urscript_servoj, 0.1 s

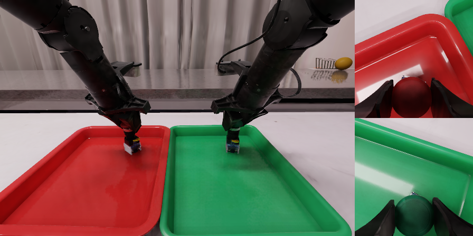R joints 22 102 -61 -2 25 4, 382 -133 76, 45 17 -88, 37 -93 0, 37. L joints -27 104 -65 -3 26 3, 384 108 75, 42 -20 -89, -44 -90 0, 37. Camera 13 -10 244, 92 2 -38, 1 -100 -1
servoj([0.3761, 1.7748, -1.0610, -0.0393, 0.4444, 0.0642]) # right
rq_move(160) # right
servoj([-0.4677, 1.8219, -1.1293, -0.0490, 0.4472, 0.0506]) # left
rq_move(161) # left

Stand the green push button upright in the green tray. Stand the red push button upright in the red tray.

servoj([0.3755, 1.7842, -1.0640, -0.0292, 0.4558, 0.0538]) # right
rq_move(192) # right
servoj([-0.4683, 1.8380, -1.1441, -0.0417, 0.4619, 0.0413]) # left
rq_move(191) # left
